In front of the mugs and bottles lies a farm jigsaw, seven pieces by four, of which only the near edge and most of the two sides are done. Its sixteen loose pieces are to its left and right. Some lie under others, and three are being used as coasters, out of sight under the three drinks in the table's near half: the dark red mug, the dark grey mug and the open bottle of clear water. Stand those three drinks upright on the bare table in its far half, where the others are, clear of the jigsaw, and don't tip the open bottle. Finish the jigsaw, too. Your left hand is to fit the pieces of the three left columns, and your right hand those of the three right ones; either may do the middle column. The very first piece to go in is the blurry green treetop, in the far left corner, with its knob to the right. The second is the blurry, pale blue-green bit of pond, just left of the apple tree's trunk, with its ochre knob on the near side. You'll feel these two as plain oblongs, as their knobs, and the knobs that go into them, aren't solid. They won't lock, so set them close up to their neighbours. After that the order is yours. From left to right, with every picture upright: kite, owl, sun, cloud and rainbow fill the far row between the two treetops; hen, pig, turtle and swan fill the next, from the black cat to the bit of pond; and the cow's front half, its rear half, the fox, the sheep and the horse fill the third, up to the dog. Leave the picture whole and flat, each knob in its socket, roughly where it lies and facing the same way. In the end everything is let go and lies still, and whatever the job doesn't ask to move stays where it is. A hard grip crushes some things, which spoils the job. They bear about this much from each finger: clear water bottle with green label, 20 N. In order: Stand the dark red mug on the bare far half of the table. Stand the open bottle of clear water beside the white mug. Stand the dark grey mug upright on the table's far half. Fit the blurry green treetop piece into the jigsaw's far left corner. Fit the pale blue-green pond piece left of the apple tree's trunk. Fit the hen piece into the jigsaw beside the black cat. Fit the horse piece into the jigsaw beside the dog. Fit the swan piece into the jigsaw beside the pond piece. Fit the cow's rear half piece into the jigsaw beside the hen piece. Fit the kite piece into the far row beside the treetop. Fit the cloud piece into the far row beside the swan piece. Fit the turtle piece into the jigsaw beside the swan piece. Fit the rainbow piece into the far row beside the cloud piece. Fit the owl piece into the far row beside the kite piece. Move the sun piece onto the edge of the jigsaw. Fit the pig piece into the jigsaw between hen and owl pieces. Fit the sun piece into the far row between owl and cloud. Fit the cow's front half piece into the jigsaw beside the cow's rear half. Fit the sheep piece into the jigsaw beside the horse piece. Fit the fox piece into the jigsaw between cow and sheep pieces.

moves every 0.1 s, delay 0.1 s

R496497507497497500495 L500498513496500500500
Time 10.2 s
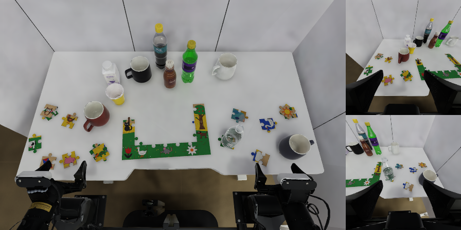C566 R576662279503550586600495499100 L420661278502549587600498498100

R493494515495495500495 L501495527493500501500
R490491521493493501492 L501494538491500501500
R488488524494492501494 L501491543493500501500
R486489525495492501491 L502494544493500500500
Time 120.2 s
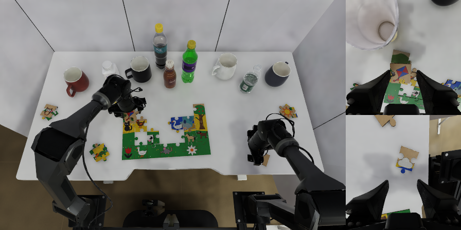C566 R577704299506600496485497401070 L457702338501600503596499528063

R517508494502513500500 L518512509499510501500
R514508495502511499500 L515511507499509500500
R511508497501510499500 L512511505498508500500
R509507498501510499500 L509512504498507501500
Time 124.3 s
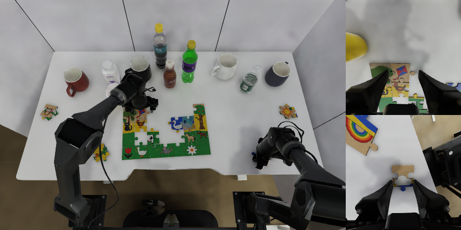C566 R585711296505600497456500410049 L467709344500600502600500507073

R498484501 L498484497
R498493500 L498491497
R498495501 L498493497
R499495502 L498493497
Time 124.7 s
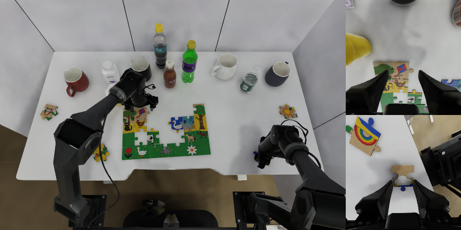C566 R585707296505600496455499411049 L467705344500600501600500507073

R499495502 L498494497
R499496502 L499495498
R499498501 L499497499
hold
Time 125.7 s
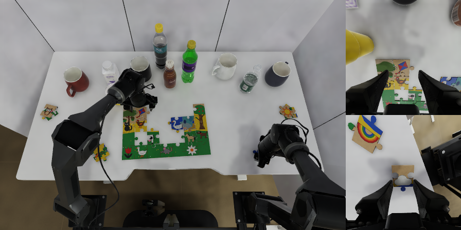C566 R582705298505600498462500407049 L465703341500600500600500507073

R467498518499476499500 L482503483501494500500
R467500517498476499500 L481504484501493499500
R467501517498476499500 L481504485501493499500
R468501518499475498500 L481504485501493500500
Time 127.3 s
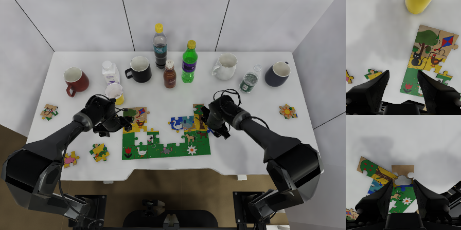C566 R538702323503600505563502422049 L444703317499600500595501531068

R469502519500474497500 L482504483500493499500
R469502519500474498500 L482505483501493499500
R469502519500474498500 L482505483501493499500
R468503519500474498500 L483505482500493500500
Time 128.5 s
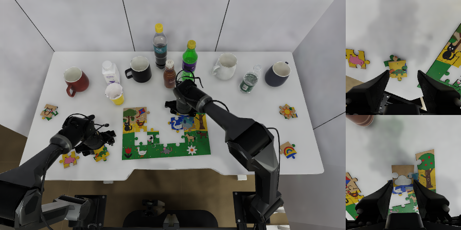C566 R508705340501600508599500487049 L430705301500600500589501546068

R488510504500489500500 L494506495501496500500
R491510503500490500500 L495506496501496500500
R491510503500491500500 L495505496500497500500
R491510504500491500500 L495505497500497500500
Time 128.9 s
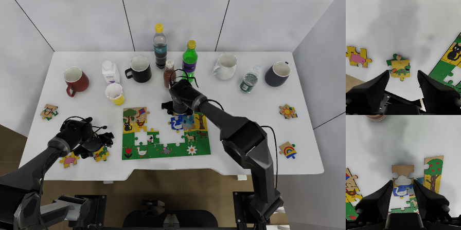C566 R506707341501600508600500498049 L428705300500600500587500549068

R490509504500491500500 L495505496500497500500
R491509504500492500500 L496506496500497499500
R493507502501494501500 L497505497
R495506501501497501500 L498504499
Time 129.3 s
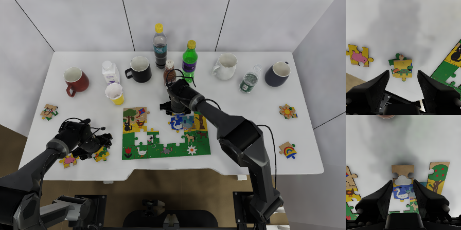C566 R504708342500600507600499507049 L427706299500600500586500551068

R496505500 L499503499
R496505500 L500503499
R496505500 L500503499
R496505500 L500503500
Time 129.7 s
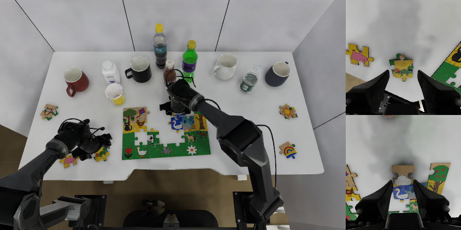C566 R504708342500600507600500507049 L427706298500600500586500552068

R497504500 L500502500
R498504500
R499502500
hold
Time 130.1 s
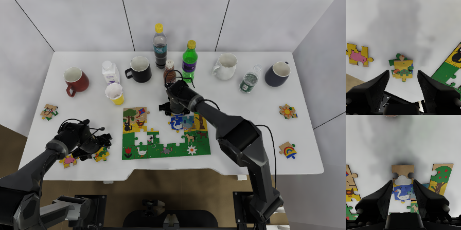C566 R503709342499600508600500508049 L427707299500600501585499552068

hold
hold
R500501500 L500504500
R500502500 L500507500500498501500
R499502500 L500509500
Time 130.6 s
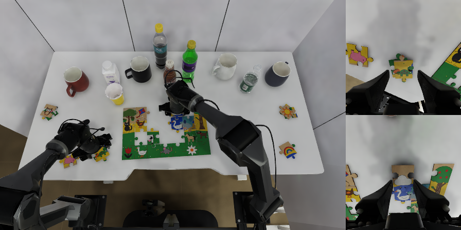C566 R503710342499600508600500508049 L427707299500600501585499552068

R499503500 L500510500500497500500
R499503500 L499510500
R499502501 L499507500
L500504500
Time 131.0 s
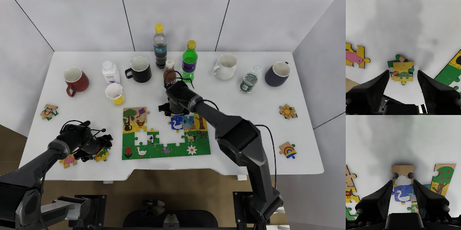C566 R503711342499600508600500508049 L427710298501600501584499554068

hold
hold
hold
hold
hold
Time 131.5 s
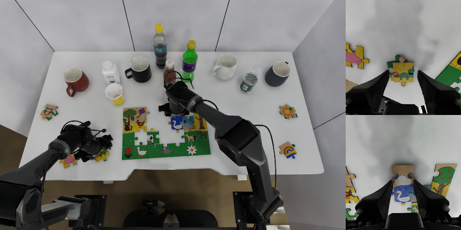C566 R503711342500600507600500508049 L427710298501600501584499554068

hold
hold
hold
R500499500500500500514 L499500500500500501474
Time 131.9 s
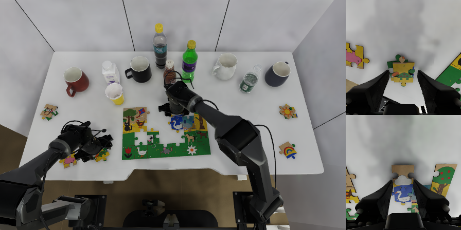C566 R503711342499600508600500508049 L427710298501600501584499554068

R500500500500500500511 L499500500500500501474
R500500500500500500505 L499500500500500500487
L500500500500500500495
L500500500500501500495
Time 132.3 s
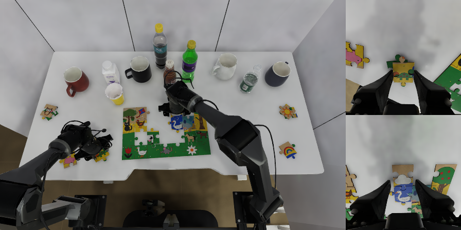C566 R503711342499600508600500508060 L427710298501600501583499555049

L500500500500501500494
R500499500 L500500500500501500504
R500498500
R500487500 L500487500
R501476499 L500475500
R501479498 L500476501
R502485497 L500483501
R502491497 L500491501
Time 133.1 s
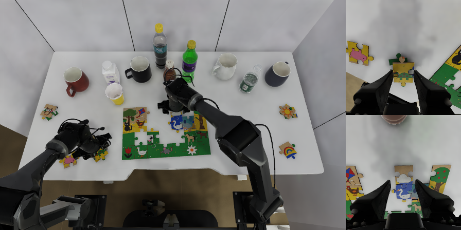C566 R502706343499600509600501508060 L427706298500600500583500555049

R502494497 L501494501
R502495497 L501494502
R502495497 L501495502
R501495498 L500497501
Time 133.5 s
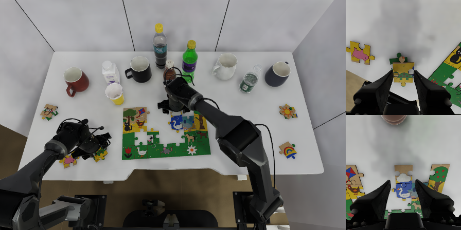C566 R502706343499600508600500508060 L427705299500600501584499555049

R501496498
R501498499
hold
hold
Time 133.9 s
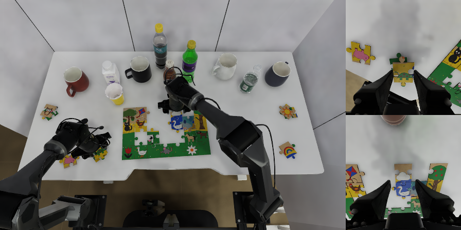C566 R502705343499600508600500508060 L427704299500600501584499555049

hold
R513501494499498500500 L508498503500501500500
R527501489499497499500 L515497507500503500500
R536502487499496500500 L521496509500504500500
R540503489500497500500 L523498509499504500500
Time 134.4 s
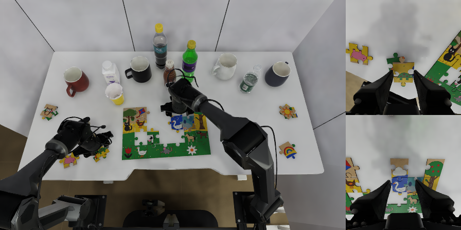C566 R507704339500600506599499511060 L430703300501600503585498552049

R540503490501497501504 L523500508498504501500
R540502490501497501500 L523501508498504501500
R539502489501496501500 L523502508498504501500
R539503489500496501500 L522502508498504501500
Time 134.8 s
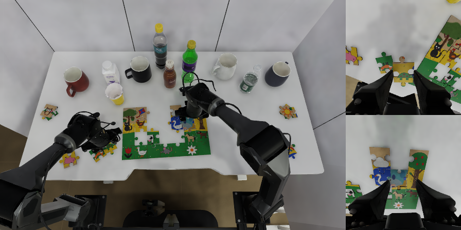C566 R522704334500600505599499515063 L438702304502600502588497547049

R539503489500496501500 L522502509498505501500
R540503489500496501500 L522503509499505501500
R540503489501497500500 L522503509499505501500
R540503488501497500500 L522503508499505501500
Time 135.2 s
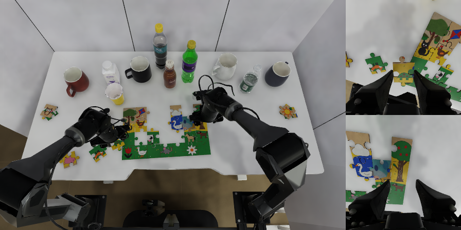C566 R535704329499600503598500520063 L446701308502600502591497542049

R540503488501497500500 L522503508499505502500
R540503488500496500500 L522503508499504502500
R540503488500496501500 L522503509498504502500
R540503487500496501500 L522504509498504501500
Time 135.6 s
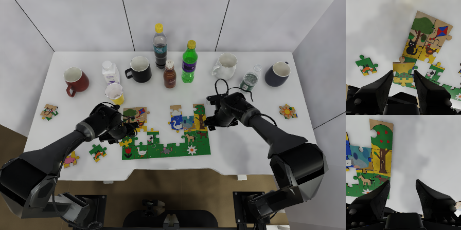C566 R549703324499600502597500524063 L453701311502600502593498537049

R540503487501496500500 L522504509499505501500
R539503487501496500500 L523504508499505501500
R540503487500496500500 L523503508499505501500
R540504487500496500500 L523503508499505501500
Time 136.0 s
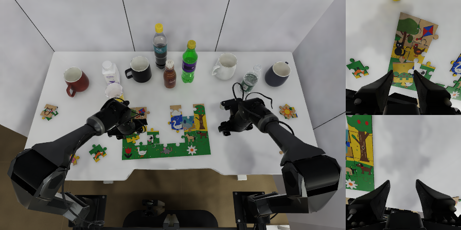C566 R562703319499600501596501528063 L461701315502600502595497532049

R540504486500496500500 L523504508499505501500
R540504486500496500500 L523504508499505501500
R540503486500496500500 L523504508498505502500
R540503486500496500500 L523504507498505502500
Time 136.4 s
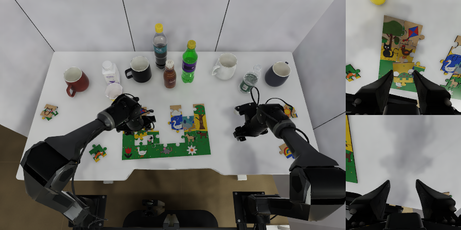C566 R575704315499600500595501532063 L468700319502600502596497527049

R540503486500496500500 L523504507499505501500
R540504485500496500500 L522505507499506501500
R540503484500496499500 L522507508499506501500
R540503484500496499500 L523508508499506501500
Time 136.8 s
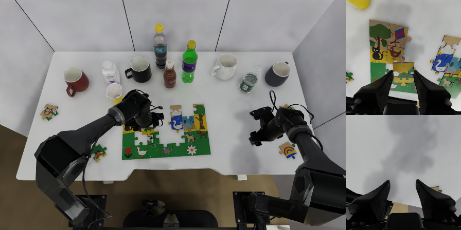C566 R588704310498600500593502536063 L475700322502600502598497522049

R540503484500496499500 L523510507499506501500
R540503484499496500500 L523511507499506501500
R540503484499495500500 L523512507499506501500
R538504485499496500500 L521512506499505501500
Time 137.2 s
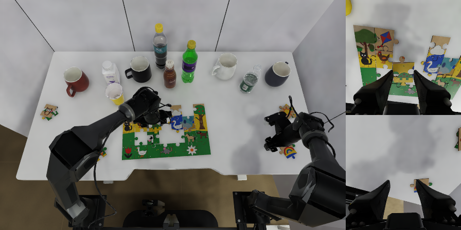C566 R601703305499600500591501540063 L482702326503600502599497516049

R528504490500497500500 L515510503499504502500
R523507492499498500500 L512510502499503502500
R521508493499498500500 L510510501499503501500
R521509493 L509510502499504501500
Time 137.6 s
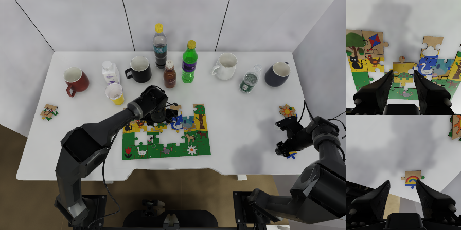C566 R608704302499600499590501543063 L487704327502600501599497513049

R519508494500498500500 L508510501499504501500
R514507497 L506508500
R512507499 L505508499
R511508500 L505508499
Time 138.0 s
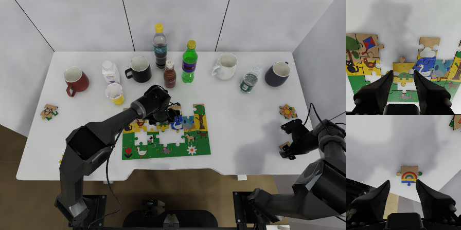C566 R613705300499600498589502546063 L488706329502600501599498510049

R511509499500500499500 L506508499499502501500
R511509499 L506509499499503501500
R511509499500499499500 L506509499499503501500
R511509498 L506509499
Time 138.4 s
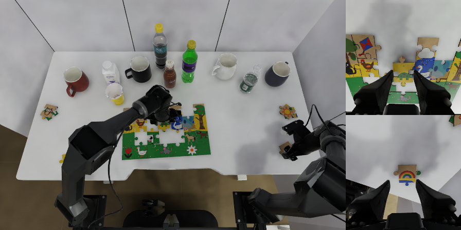C566 R615707299499600499589502546063 L490707329502600501600498508049

R509508499 L505507499
R507506499 L503506498
R506505500 L502505498
R505504500 L502505497
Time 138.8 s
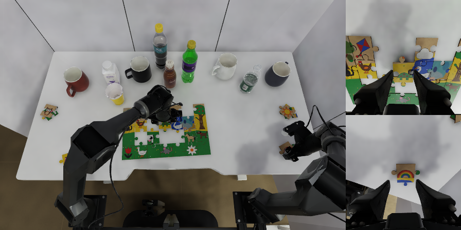C566 R616708299499600499588502547063 L490707329502600501600498508049

R505504500 L502505497
R505504500 L501505498
R504504500 L501503499
R502502500
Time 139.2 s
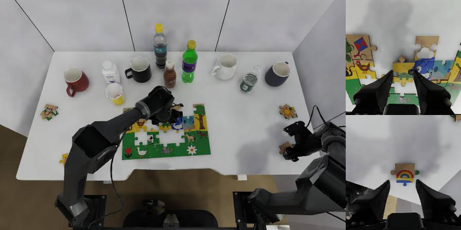C566 R617709299499600499589502546063 L491708329501600500600499507049

hold
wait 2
R502503499 L500502500
R503506499 L500504501500501500500
R503507500 L500505501
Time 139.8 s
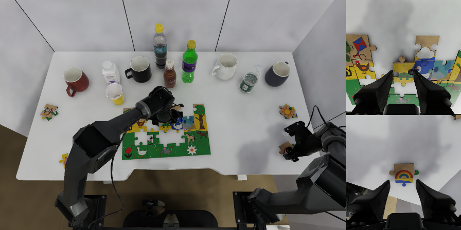C566 R618709299499600499589501546063 L491709329501600500600499507049

R501508500 L500505501
R500509499 L500503501
R499509498 L500502501
R498507497
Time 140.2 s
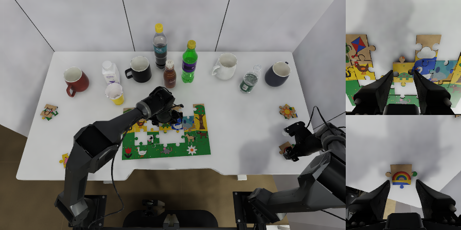C566 R619712300500600500589500546063 L491710329501600500600499506049

R497504497
R497503497
R497503497
R497502497
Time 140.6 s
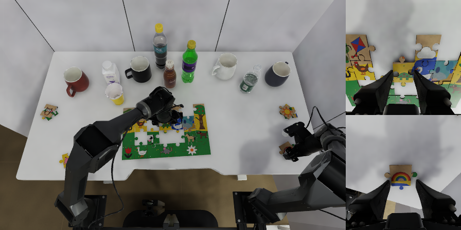C566 R619712300500600500589500546063 L491710329501600500600499506049

R497502497
R497502497
R498501498
hold
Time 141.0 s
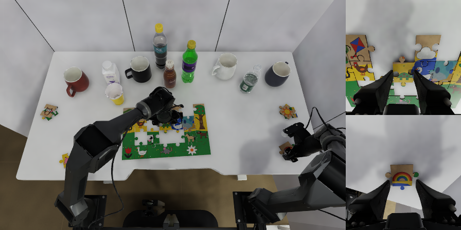C566 R618713299500600499589501546063 L491710329501600500600499506049

hold
R499500499499499501479 L499500500500501500514
R499500499499499501479 L500500500500501500511
R499500500500500500490 L500499501500500500505
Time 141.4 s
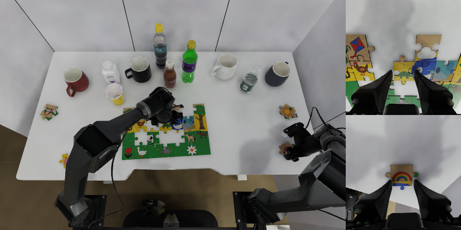C566 R619713300500600499588501547048 L491710329501600500600499505060

R499500500500500500495
R499500500500500500495
R499500500500500500495
R500500500500500500505 L500498500
L500497500
R500488500 L500486501
R500475500 L501474501
R500477500 L500477500
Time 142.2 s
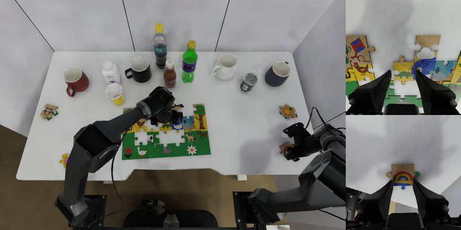C566 R618712299499600498588502547048 L491709329501600500600499505059

R502483502 L499483499
R502491502 L500490499
R502493502 L500492499
R503493503 L500492499
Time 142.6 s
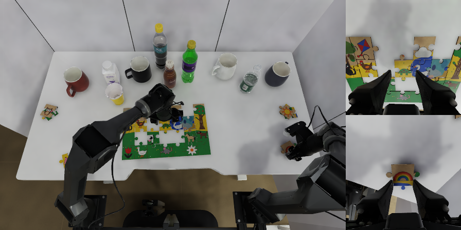C566 R618708299498600498588502547048 L491706329501600500600499506059

R503493503 L500493499
R502495502 L501496500
R501497501
hold
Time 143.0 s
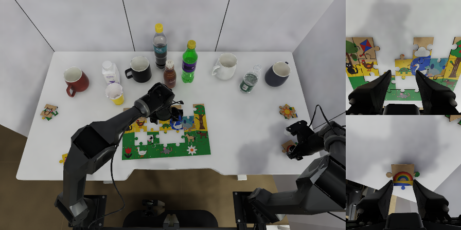C566 R618707299499600499588501547048 L491704329502600501600498506059

hold
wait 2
R488500505500501500500 L485500501500502501500
R477499511500503500500 L471500503
R467500514500504501500 L459501505500503501500
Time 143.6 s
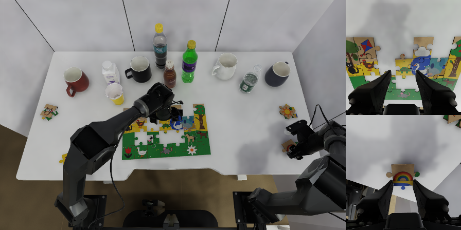C566 R616706301500600500588500547048 L488703328501600500600499504059

R462502513499505501500 L454503509501503500500
R461503512499505501500 L455503510502504499505
R461502512499506501500 L457503510503504499505
R462502512499506501500 L458503510503504500500
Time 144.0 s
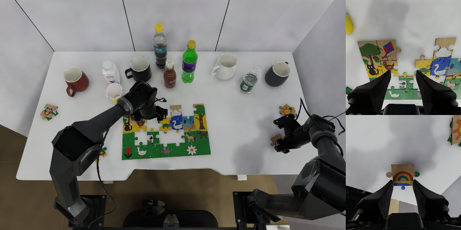C566 R606706306500600500590500544048 L474703330500600499600500502062

R463501512499505501500 L457503510502504500500
R463501511499505501500 L456503510502504500500
R463501511499505500500 L455503509502504500500
R463500511499506500500 L456503509502504500500
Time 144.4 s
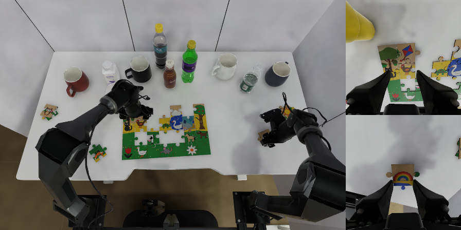C566 R594705311499600500592501540048 L460703332501600500600499498063

R464500512499506500500 L456503509502504500500
R465499514499505500500 L456503508503504500500
R465499515499505500500 L456504508503504500500
R465501514499505500500 L456504508502504500500
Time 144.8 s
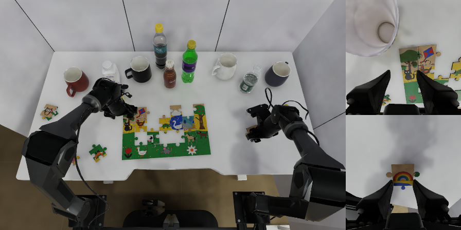C566 R582704315500600500594500535048 L446703334501600500600499494063

R465502514499505500500 L456503508502504500500
R464502514499505500500 L456503508502504500500
R464502514498505500500 L456503508502504500500
R464501514498506500500 L457502508502503500500
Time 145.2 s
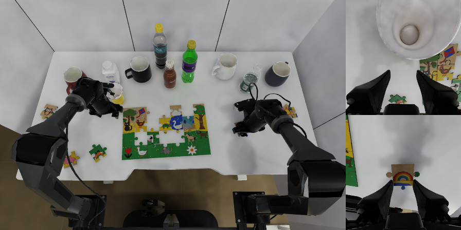C566 R568703321500600500595500531048 L429703336500600501599500489063

R465502514498506500500 L457502507502503500500
R465502514499505500500 L457501507502503499500
R465502514499505499500 L457500509503504499500
R465502513499505499500 L458500510503504499500
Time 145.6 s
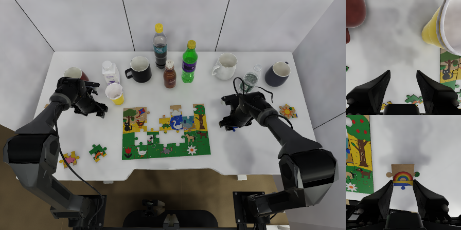C566 R556703326499600500597500526048 L414703337500600502599500485063

R465502513499505499500 L458500511503503500500
R465502513499505500500 L458502510502503500500
R465502514498505500500 L457504508501503499500
R464503514498505499500 L457505507500503499500
